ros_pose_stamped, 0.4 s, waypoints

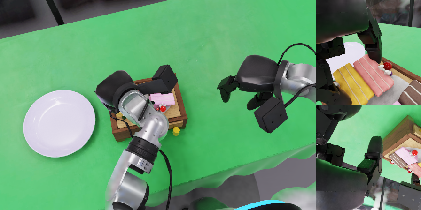R 262 -210 176, -1 12 -99, 59 80 9, 44, tips 13 54 133, 12 106 128, -32 41 64. L 383 27 116, 4 -5 -100, -99 -16 -3, 66, tips -1 -44 124, 1 -119 133, -39 -44 57. Camera 72 59 771, 38 -13 -92, -34 -94 0
right_pose: {position: {x: 0.2615, y: -0.2096, z: 0.1756}, orientation: {x: -0.312, y: -0.948, z: -0.057, w: 0.024}}
right_gripper: {position: 0.0438}
right_thumb: {thumb_x: 0.0130, thumb_y: 0.0535, thumb_z: 0.1327}
right_index: {index_x: 0.0118, index_y: 0.1062, index_z: 0.1278}
right_middle: {middle_x: -0.0318, middle_y: 0.0414, middle_z: 0.0641}
left_pose: {position: {x: 0.3833, y: 0.0273, z: 0.1158}, orientation: {x: 0.761, y: -0.648, z: 0.029, w: 0.006}}
left_gripper: {position: 0.0659}
left_thumb: {thumb_x: -0.0009, thumb_y: -0.0439, thumb_z: 0.1242}
left_index: {index_x: 0.0007, index_y: -0.1191, index_z: 0.1333}
left_middle: {middle_x: -0.0390, middle_y: -0.0436, middle_z: 0.0569}

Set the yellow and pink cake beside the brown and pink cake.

right_pose: {position: {x: 0.2623, y: -0.2104, z: 0.1754}, orientation: {x: -0.314, y: -0.947, z: -0.057, w: 0.024}}
right_gripper: {position: 0.0500}
right_thumb: {thumb_x: 0.0132, thumb_y: 0.0550, thumb_z: 0.1326}
right_index: {index_x: 0.0122, index_y: 0.1048, index_z: 0.1276}
left_pose: {position: {x: 0.3857, y: 0.0241, z: 0.1214}, orientation: {x: 0.754, y: -0.656, z: 0.033, w: -0.011}}
left_gripper: {position: 0.0419}
left_thumb: {thumb_x: -0.0011, thumb_y: -0.0434, thumb_z: 0.1242}
left_index: {index_x: 0.0004, index_y: -0.1204, index_z: 0.1334}
